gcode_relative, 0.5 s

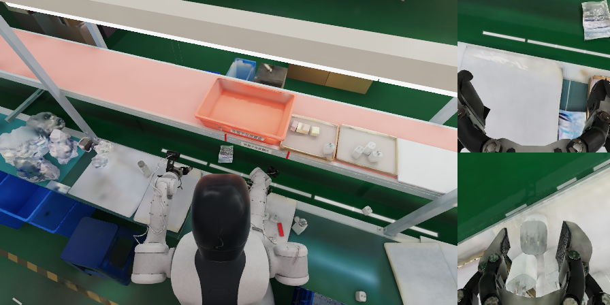R 476 -237 49, 19 -21 -96, -73 -68 0, 59. L 557 249 215, 80 -12 -58, -14 -99 1, 120. Camera -136 -43 1412, 54 1 -84, 0 -100 -2

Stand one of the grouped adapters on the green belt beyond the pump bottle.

T1 G91 G1 X0.6 Y0.2 Z-3.1 A0.7 B0.0 C0.0 S0.0
